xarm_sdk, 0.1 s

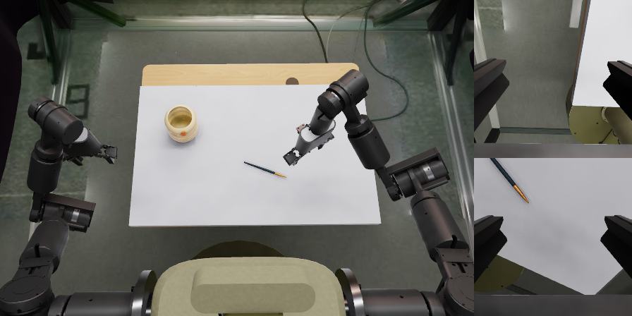R 430 -193 157, 0 -1 -100, 53 -85 1, 78. L 408 419 167, -2 -2 -100, 5 -100 2, 78. Camera 43 23 1290, 32 -1 -95, -1 -100 1
right.set_servo_cartesian([429.8, -192.8, 157.4, 179.3, 0.3, 32.2])
right.set_gripper_position(850)
left.set_servo_cartesian([408.4, 419.0, 167.1, 178.8, 1.2, 2.7])
left.set_gripper_position(850)

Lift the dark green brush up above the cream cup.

right.set_servo_cartesian([437.7, -122.5, 140.9, 179.7, 0.4, 46.1])
left.set_servo_cartesian([408.5, 419.2, 167.1, 178.7, 1.2, 2.8])
